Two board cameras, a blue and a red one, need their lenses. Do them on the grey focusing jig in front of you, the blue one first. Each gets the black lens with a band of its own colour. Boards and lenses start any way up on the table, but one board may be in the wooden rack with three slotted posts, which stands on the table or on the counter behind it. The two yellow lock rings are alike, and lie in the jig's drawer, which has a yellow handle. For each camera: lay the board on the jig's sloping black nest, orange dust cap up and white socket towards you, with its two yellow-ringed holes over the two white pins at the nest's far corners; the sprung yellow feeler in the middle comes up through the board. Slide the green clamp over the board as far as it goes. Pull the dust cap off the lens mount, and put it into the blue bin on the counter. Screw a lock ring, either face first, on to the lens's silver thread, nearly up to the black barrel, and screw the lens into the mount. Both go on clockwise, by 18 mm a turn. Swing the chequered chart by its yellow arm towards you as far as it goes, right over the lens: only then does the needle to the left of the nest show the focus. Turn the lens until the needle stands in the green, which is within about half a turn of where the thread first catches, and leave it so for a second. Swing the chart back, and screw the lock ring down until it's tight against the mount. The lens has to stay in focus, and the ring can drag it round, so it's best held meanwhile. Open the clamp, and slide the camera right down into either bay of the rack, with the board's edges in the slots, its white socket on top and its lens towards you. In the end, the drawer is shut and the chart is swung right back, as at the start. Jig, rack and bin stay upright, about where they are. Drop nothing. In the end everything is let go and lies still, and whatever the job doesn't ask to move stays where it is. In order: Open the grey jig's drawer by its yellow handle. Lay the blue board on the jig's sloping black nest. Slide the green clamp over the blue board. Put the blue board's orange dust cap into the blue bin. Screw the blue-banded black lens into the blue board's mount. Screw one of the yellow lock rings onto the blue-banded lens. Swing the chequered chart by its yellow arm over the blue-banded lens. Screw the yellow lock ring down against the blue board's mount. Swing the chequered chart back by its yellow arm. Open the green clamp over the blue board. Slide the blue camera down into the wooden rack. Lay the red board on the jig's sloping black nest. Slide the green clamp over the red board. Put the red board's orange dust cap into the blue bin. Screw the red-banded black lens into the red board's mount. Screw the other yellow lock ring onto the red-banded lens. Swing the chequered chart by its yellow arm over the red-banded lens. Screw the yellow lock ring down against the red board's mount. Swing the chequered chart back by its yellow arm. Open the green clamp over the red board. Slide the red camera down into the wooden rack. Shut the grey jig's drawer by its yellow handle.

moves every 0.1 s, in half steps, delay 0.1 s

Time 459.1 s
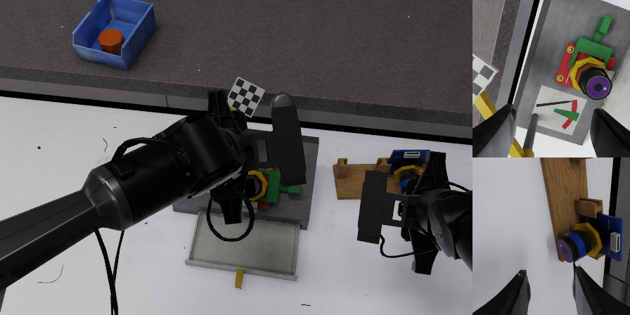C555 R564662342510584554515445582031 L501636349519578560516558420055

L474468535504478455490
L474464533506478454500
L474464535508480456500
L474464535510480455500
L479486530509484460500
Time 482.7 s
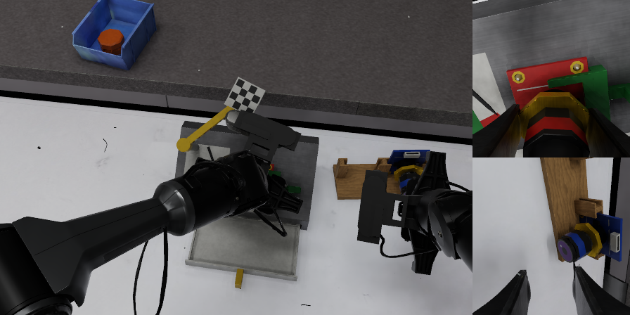C555 R564662342510584554515445582031 L505664357508582557593515466046

L500502498509536527490
L500502498509532525490
L500502498506530521490
L498502498506526519490
L498502498505522517490
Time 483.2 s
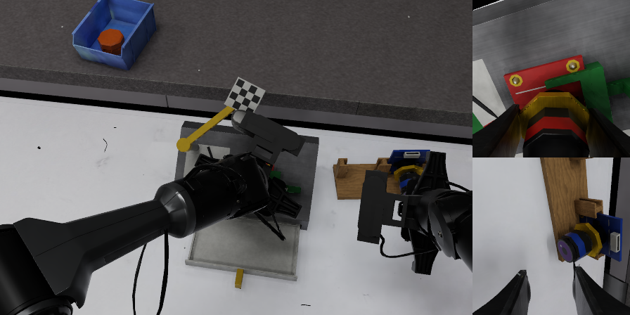C555 R564662342510584554515445582031 L505664357508581558589520459046

L498502498503518514490
L498502498502514512490
L498502498502512510490
L498502498500508508490
L498502498499506506490
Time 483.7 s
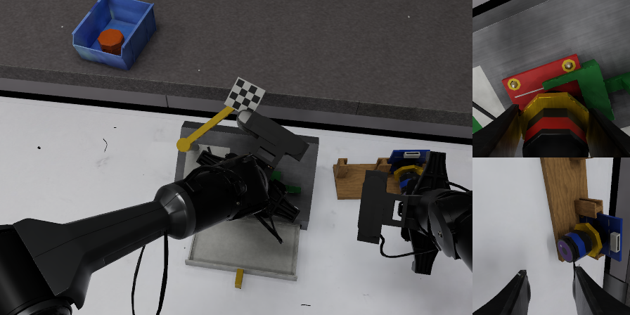C555 R564662342510584554515445582031 L505664357508581559585525454047

L498502498499506506490
L498502500496486491490
L496502501494466477490
L496502501491448463490
L496502501488430449490
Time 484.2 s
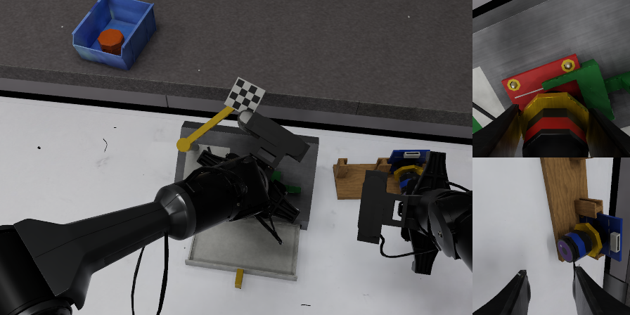C555 R564662342510584554515445582031 L505664357508580559585525454047

L496502501486414436490
L496502501482400424490
L494502501478392415490
L496500499474384407490
L496500499476396415490
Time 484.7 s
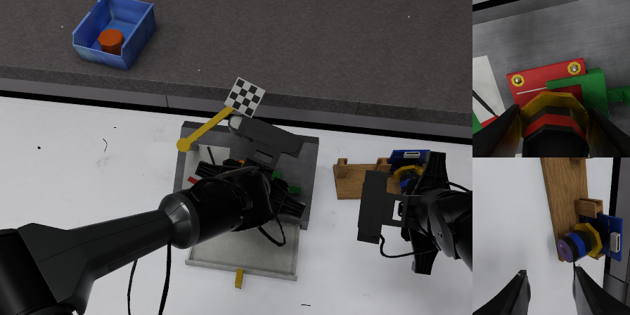C555 R564662342510584554515445582031 L505664356506577563593518469046

L496500499475402419490
L496500499475406423490
L496500499476412425490
L498500498477420431514
L498500498478426437511
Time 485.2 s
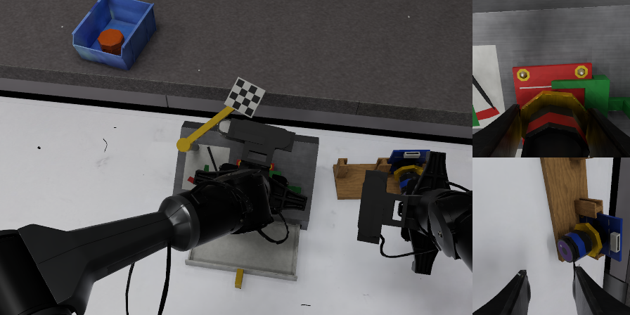C555 R564662342510584554515445582031 L505664356506577563598509481046

L498498500479436445506
L499492506486448456500
L500490508488452459500
L500488508491456461500
L502486502493472475500
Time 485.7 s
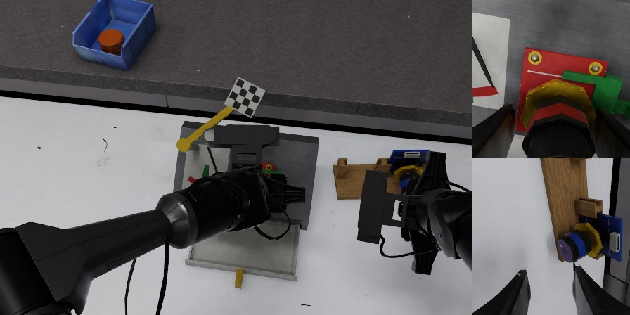C555 R564662342510584554515445582031 L504666355505581559600496497056

L503486495496490489500
L502482491500504500500
L502480491501510506500
L504476491501510506500
L506476491503510506500
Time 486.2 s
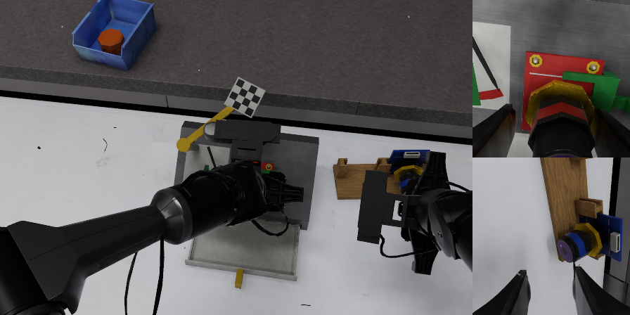C555 R564662342510584554515445582031 L503664355506581558599500490056

L506480491
L509486492500492490500
L511492494499486486500
L509496494497484484500
L509496494497482484500
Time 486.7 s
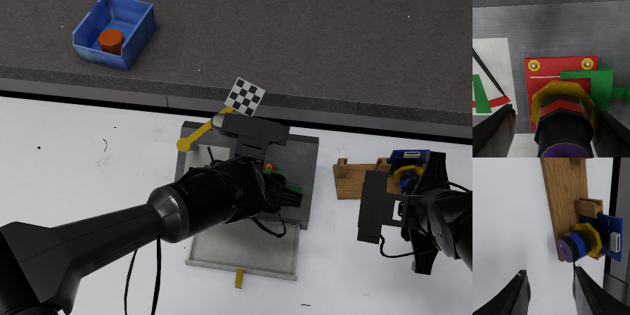C555 R564662342510584554515445582031 L503661354505581558598508480056

L509496496497482484500
L509496496497482484500
L507496497497484486500
L504498499498486488500
L502500500499490492500
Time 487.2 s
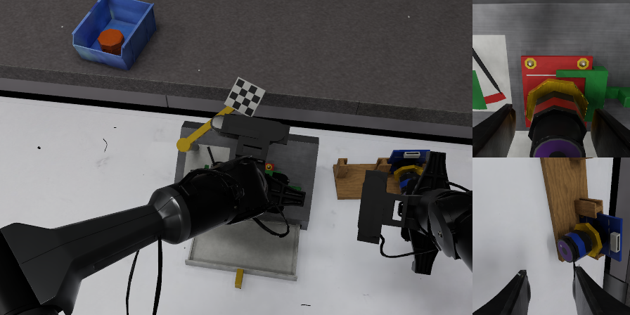C555 R564662342510584554515445582031 L504661354506581558598505483056

L500500500499494494500
hold
hold
hold
hold
